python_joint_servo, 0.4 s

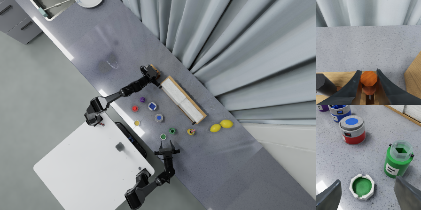R joints -13 78 -44 68 56 -102, 305 -200 95, 50 67 -55, 80 -60 1, 56. L joints -13 116 -104 24 32 -34, 580 211 117, 81 4 -59, 5 -100 0, 15. Camera 358 -55 1299, 6 7 -100, 75 -66 0
right.servo_j([-0.222, 1.353, -0.760, 1.195, 0.982, -1.786])
right.gripper.move(0.056)
left.servo_j([-0.219, 2.030, -1.809, 0.426, 0.555, -0.590])
left.gripper.move(0.015)

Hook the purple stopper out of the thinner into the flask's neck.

right.servo_j([-0.047, 1.448, -0.986, 0.939, 1.016, -1.398])
left.servo_j([-0.218, 2.025, -1.799, 0.427, 0.544, -0.596])
left.gripper.move(0.042)
